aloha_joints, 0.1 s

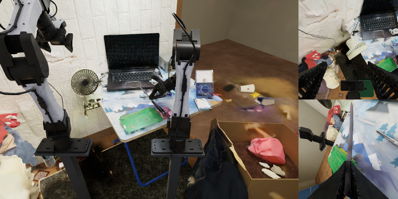R joints -7 111 65 -68 -50 -67, 267 -127 72, -16 79 -59, 68 -34 -65, 12. L joints 11 77 99 -84 6 10, 275 270 317, 47 0 -88, 0 -100 0, 94. Camera -518 -122 625, 81 1 -59, 1 -100 0
[0.199, 1.343, 1.732, -1.470, 0.099, 0.173, 1.00, -0.115, 1.938, 1.134, -1.183, -0.877, -1.170, 0.12]

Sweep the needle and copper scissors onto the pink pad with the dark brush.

[0.199, 1.343, 1.732, -1.470, 0.099, 0.173, 1.00, -0.114, 1.913, 1.157, -1.272, -0.883, -1.157, 0.00]
